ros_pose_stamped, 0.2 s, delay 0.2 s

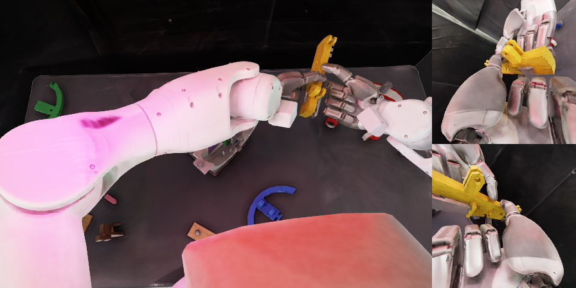R 559 -165 234, 49 84 23, -19 -15 97, 43, tips -51 -69 200, -49 -122 201, -25 -78 96, -5 -81 91, 14 -87 81. L 530 -150 231, 10 -98 -14, 19 16 -97, 51, tips -52 65 198, -51 126 199, -26 76 99, -5 79 94, 13 84 84. Camera 175 75 803, 37 -1 -93, -3 -100 0
right_pose: {position: {x: 0.5588, y: -0.1653, z: 0.2345}, orientation: {x: 0.135, y: 0.606, z: 0.746, w: 0.240}}
right_gripper: {position: 0.0431}
right_thumb: {thumb_x: -0.0506, thumb_y: -0.0685, thumb_z: 0.2001}
right_index: {index_x: -0.0487, index_y: -0.1225, index_z: 0.2008}
right_middle: {middle_x: -0.0248, middle_y: -0.0777, middle_z: 0.0965}
right_ring: {ring_x: -0.0047, ring_y: -0.0805, ring_z: 0.0907}
right_little: {little_x: 0.0135, little_y: -0.0870, little_z: 0.0814}
left_pose: {position: {x: 0.5298, y: -0.1496, z: 0.2313}, orientation: {x: 0.042, y: 0.755, z: -0.646, w: 0.101}}
left_gripper: {position: 0.0513}
left_thumb: {thumb_x: -0.0518, thumb_y: 0.0650, thumb_z: 0.1983}
left_index: {index_x: -0.0507, index_y: 0.1259, index_z: 0.1988}
left_middle: {middle_x: -0.0265, middle_y: 0.0761, middle_z: 0.0987}
left_ring: {ring_x: -0.0054, ring_y: 0.0788, ring_z: 0.0939}
left_little: {little_x: 0.0132, little_y: 0.0843, little_z: 0.0836}

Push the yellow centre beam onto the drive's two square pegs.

right_pose: {position: {x: 0.5529, y: -0.1593, z: 0.2290}, orientation: {x: 0.164, y: 0.601, z: 0.751, w: 0.217}}
right_gripper: {position: 0.0300}
right_thumb: {thumb_x: -0.0507, thumb_y: -0.0683, thumb_z: 0.2002}
right_index: {index_x: -0.0488, index_y: -0.1226, index_z: 0.2008}
right_middle: {middle_x: -0.0249, middle_y: -0.0777, middle_z: 0.0964}
left_pose: {position: {x: 0.5358, y: -0.1031, z: 0.2525}, orientation: {x: 0.124, y: 0.772, z: -0.616, w: 0.091}}
left_gripper: {position: 0.0547}
